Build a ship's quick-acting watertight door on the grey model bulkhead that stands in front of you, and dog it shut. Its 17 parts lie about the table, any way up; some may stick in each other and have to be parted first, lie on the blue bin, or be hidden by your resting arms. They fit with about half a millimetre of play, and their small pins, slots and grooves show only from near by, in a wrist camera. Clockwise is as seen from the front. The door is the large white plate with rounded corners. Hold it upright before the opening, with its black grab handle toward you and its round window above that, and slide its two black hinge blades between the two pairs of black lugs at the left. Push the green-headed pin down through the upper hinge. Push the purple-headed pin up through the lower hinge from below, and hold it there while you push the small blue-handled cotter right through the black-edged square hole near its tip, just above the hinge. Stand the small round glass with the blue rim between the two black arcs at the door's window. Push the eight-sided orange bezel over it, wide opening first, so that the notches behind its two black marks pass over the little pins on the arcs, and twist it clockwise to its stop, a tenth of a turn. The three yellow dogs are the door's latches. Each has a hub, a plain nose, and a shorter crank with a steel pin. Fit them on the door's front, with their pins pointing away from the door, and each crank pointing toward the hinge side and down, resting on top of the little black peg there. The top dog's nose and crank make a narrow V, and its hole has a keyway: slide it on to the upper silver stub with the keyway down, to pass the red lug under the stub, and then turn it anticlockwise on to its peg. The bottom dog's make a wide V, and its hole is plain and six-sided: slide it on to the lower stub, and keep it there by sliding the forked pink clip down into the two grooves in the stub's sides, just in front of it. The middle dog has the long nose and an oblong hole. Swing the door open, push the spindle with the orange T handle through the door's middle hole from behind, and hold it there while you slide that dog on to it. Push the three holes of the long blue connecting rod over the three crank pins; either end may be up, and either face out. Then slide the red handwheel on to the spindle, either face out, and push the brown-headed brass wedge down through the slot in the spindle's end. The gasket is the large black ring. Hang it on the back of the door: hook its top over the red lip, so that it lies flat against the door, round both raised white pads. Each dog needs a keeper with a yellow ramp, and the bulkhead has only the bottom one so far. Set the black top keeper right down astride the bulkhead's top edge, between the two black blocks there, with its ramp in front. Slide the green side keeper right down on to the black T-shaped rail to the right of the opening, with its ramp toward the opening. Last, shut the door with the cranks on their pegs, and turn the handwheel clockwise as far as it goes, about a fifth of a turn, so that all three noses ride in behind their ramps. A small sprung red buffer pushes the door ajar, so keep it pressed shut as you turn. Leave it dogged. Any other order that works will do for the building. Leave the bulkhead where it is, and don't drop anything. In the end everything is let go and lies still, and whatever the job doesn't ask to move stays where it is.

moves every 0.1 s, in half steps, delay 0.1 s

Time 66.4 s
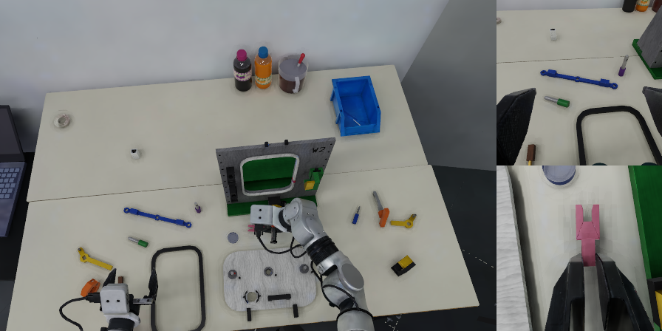C564 R506750327452587503504499600009e548704283 L433713293500534594600499501082e439716212

R556466485503508506493
R543474486503504506493
R544478484503504506493
R550488476503504506493
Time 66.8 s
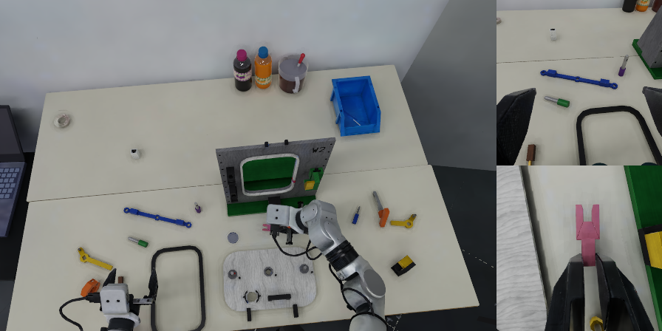C564 R515746325450587506509498600009e558705280 L433713293500534594600499501082e439716212

R559490473503506506493
R559490473503506506493
R559490473503506506493
R558494475504506504493
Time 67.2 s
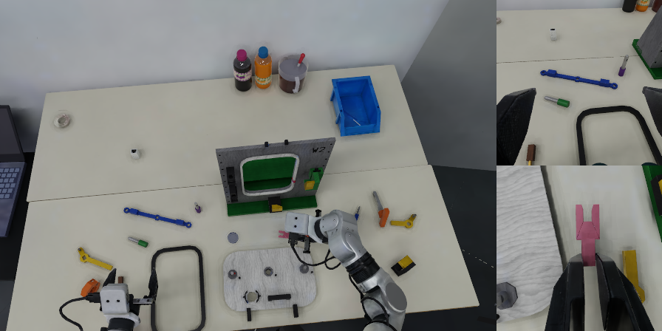C564 R527747320450586509513498599009e567707275 L433713293500534594600499501082e439716212

R562494477504504504493
R566496478
R568496480502502502493
R560494483e537478469
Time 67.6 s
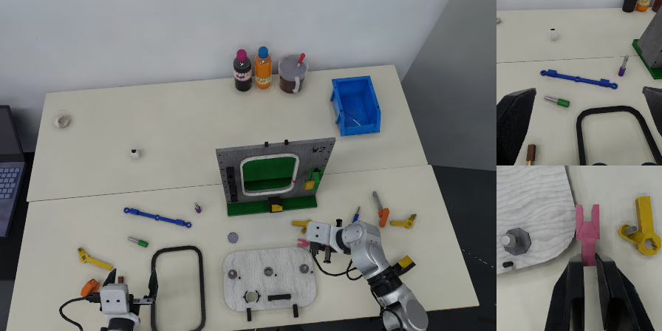C564 R541748314451586510516498599009e576706267 L433713293500534594600499501082e439716212

R551496486500498502493e528478476
R547500488
R539506489498498500493
R535502491
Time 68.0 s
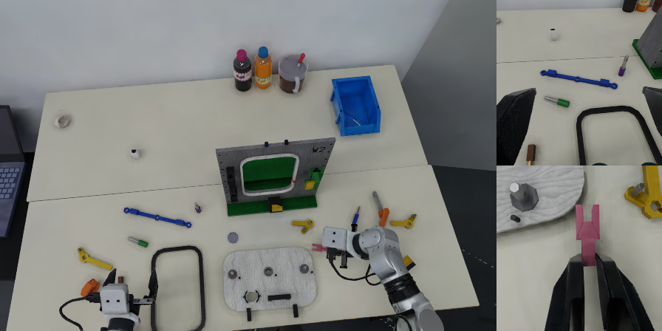C564 R548749311451587508513498599009e581704263 L433713293500534594600499501082e439716212

R526504498
R518510500498502502493
R514514501
R512516499
